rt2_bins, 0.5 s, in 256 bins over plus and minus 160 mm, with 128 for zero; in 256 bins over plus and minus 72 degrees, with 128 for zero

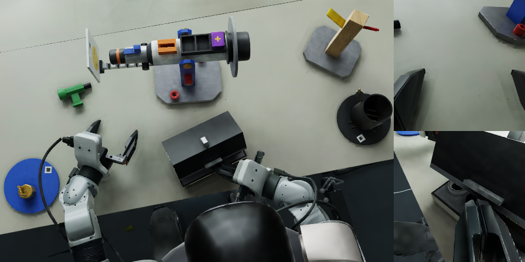R 172 -17 51, 53 78 -34, 83 -56 0, 0. L 302 168 23, 79 -52 -34, -48 -85 20, 83. Camera 77 42 933, 20 -4 -98, -21 -98 0

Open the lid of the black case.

0 158 135 147 128 128 128 255 128 128 128 128 128 128 0
